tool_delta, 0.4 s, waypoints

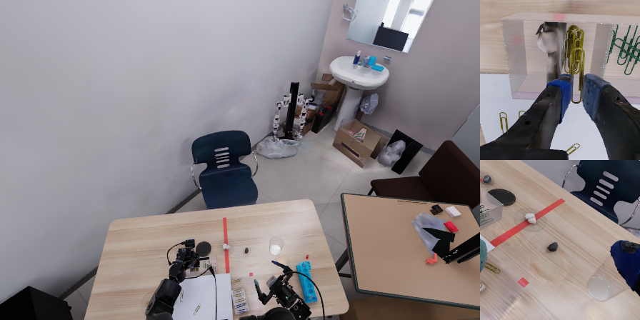R 68 1056 328, -58 24 78, 72 -29 63, 94. L -258 1204 409, -1 99 15, 99 -1 12, 8. Camera 1281, -2 74 67, 100 3 0

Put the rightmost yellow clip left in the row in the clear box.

L500503515500500501495
